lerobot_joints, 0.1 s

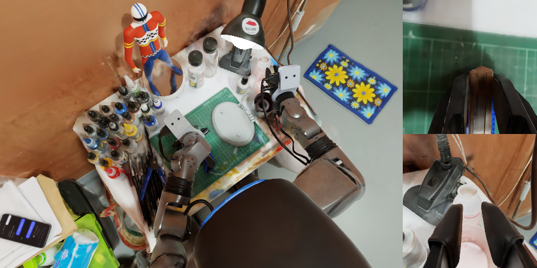R joints 11 -32 -12 -8 38 6 -17, 267 -352 94, 88 -41 -25, -42 -91 1, 18. L joints -41 -2 -40 21 -72 27 63, 283 -58 22, 52 -12 -85, 4 -99 16, 19. Camera 98 25 739, 20 -15 -97, -60 -80 0
{"right_j1.pos": 10.5, "right_j2.pos": -31.8, "right_j3.pos": -11.8, "right_j4.pos": -8.3, "right_j5.pos": 38.1, "right_j6.pos": 6.1, "right_j7.pos": -16.6, "right_grip.pos": 22, "left_j1.pos": -40.9, "left_j2.pos": -1.8, "left_j3.pos": -40.4, "left_j4.pos": 20.9, "left_j5.pos": -71.5, "left_j6.pos": 27.5, "left_j7.pos": 63.3, "left_grip.pos": 23}

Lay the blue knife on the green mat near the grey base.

{"right_j1.pos": 10.6, "right_j2.pos": -31.5, "right_j3.pos": -11.2, "right_j4.pos": -8.5, "right_j5.pos": 38.0, "right_j6.pos": 5.9, "right_j7.pos": -16.5, "right_grip.pos": 21, "left_j1.pos": -41.2, "left_j2.pos": -2.2, "left_j3.pos": -40.7, "left_j4.pos": 20.8, "left_j5.pos": -71.2, "left_j6.pos": 27.4, "left_j7.pos": 63.2, "left_grip.pos": 0}
